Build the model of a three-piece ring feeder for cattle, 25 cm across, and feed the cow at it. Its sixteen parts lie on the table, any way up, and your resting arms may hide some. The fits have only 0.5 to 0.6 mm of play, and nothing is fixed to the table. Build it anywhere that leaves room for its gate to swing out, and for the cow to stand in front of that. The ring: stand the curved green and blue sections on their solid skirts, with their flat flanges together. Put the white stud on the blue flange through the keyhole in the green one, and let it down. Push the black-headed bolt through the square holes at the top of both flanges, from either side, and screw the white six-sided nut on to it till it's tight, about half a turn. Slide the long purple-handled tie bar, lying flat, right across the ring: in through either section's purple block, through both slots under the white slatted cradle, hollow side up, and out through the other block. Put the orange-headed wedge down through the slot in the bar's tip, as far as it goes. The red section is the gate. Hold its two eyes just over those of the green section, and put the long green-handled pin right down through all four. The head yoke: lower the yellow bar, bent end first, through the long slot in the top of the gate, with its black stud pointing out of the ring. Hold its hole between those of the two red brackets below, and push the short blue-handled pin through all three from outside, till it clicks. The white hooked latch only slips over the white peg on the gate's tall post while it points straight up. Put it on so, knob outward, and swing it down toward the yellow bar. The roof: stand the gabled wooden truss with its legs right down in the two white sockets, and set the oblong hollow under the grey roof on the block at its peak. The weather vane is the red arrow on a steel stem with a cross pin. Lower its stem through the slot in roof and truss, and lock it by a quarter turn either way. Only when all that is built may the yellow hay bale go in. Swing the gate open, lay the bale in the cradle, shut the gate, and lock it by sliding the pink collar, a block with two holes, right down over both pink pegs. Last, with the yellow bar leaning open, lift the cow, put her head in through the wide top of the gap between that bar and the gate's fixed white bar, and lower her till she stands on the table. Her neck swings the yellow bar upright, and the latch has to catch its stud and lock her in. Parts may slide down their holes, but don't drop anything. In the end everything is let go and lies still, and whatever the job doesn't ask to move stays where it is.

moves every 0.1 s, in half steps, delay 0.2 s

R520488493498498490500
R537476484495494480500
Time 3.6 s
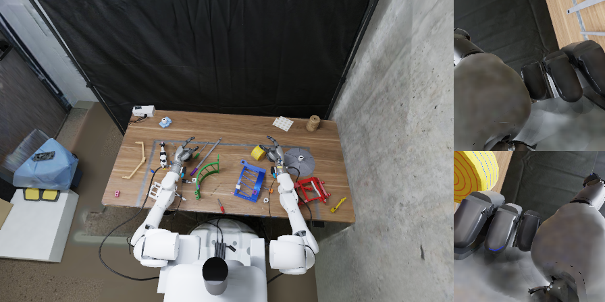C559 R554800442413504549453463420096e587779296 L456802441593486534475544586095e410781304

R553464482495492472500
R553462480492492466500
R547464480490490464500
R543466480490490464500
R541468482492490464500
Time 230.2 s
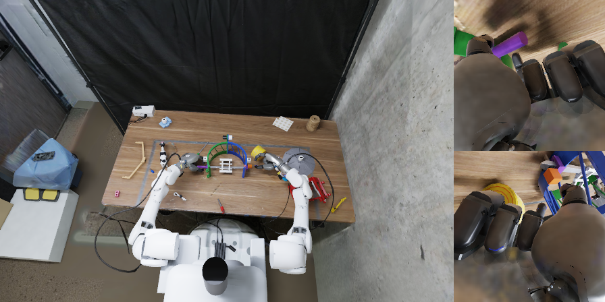C559 R545822421436577503493498400032e580781301 L463837423538592498506499600035e408779306

R500500500500500500505
R500500500500500500505
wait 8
R500498498e502500496
R500494490500502508500e505502488
R499488478503502516500e511502477
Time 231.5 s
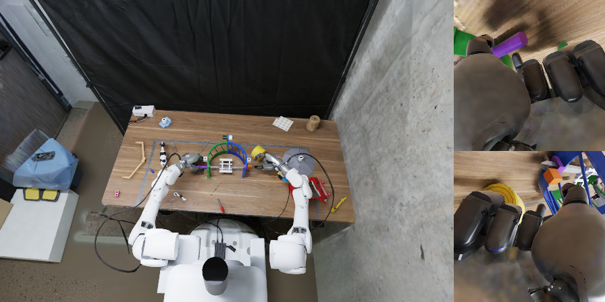C559 R545822421436577503493498400036e580781300 L463837423538592498506499600035e408779306

R502486466501504522500e518502465
R508482460501506528500e522500457
R516480453499508532500e526498451
R524478451500510536500e528496449
R534478450498512536500e528494445
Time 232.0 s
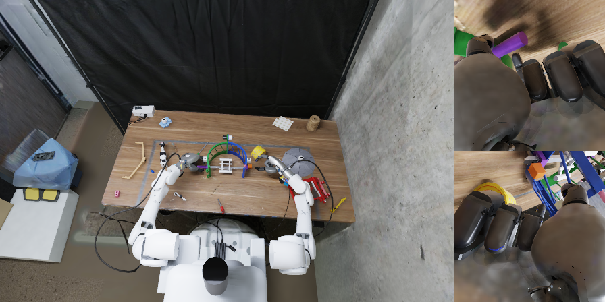C559 R546815414420560508489498401036e584781293 L463837423538592498506499600035e408779306

R544482452496514536500e528492445
R550484456496516534500e528490447
R554488462495518530500e526488451
R554494465493516528500e522488455
R549496470493514522500e518488463
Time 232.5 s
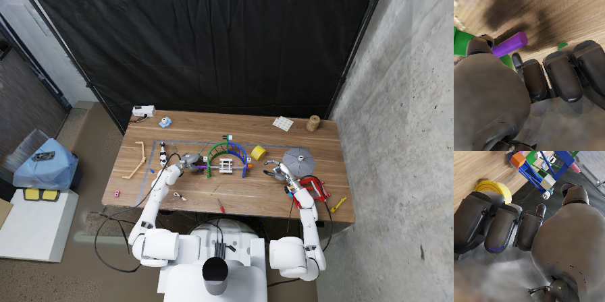C559 R558807405407531521476491403036e590779281 L463837423538592498506499600035e408779306

R539502478495512516500e515490473
R523502487496508510500e509494484
R508504494e504498494
hold
hold
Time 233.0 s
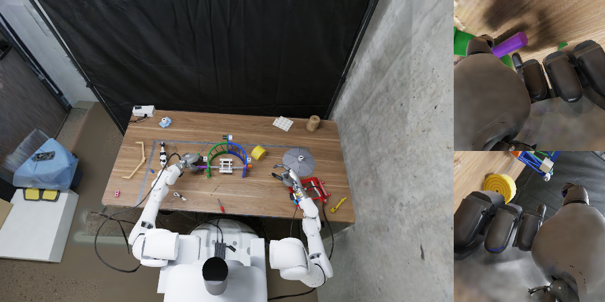C559 R567807400406519528469484406036e593777275 L463837423538592498506499600035e408779306

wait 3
R502496498e502500500
R504486494502500506500e506496494
R510470490505502512500e511490487
R509462482503504516500e517486479
R511456475501504522500e523480469
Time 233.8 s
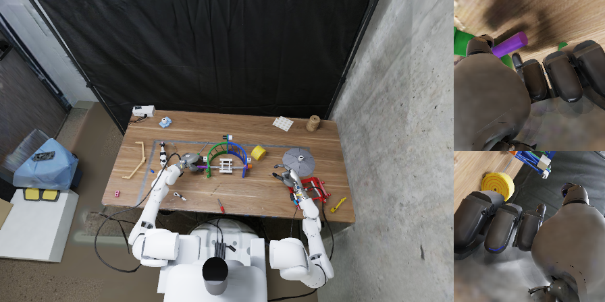C559 R568803400405514529469484406036e595776273 L463837423538592498506499600036e408779306

R513452469499504528500e527474467
R517454467497506532500e529470467
R518460465494508536500e530466465
R520472465490508539500e533462466
R522488465486510539500e531460469
